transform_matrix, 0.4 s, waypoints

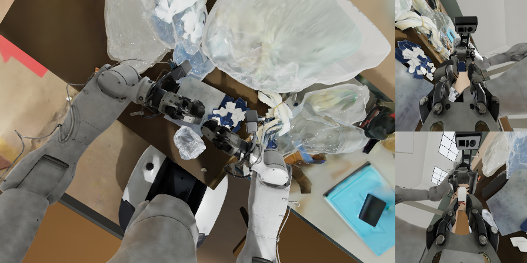R 342 45 182, 11 99 6, 50 0 -86, 17. L 364 73 193, 0 -100 0, -50 0 87, 30. Camera 369 78 728, -8 -3 -100, 42 -91 0
right matrix: 0.857 0.504 0.111 0.342 -0.127 -0.002 0.992 0.045 0.500 -0.864 0.063 0.182; gripper: 0.017
left matrix: 0.866 -0.500 0.004 0.364 0.004 -0.002 -1.000 0.073 0.500 0.866 0.000 0.193; gripper: 0.030

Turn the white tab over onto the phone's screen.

right matrix: 0.858 0.501 0.112 0.342 -0.125 -0.008 0.992 0.046 0.497 -0.866 0.056 0.182; gripper: 0.014
left matrix: 0.867 -0.498 0.003 0.364 0.002 -0.001 -1.000 0.063 0.498 0.867 0.000 0.194; gripper: 0.026
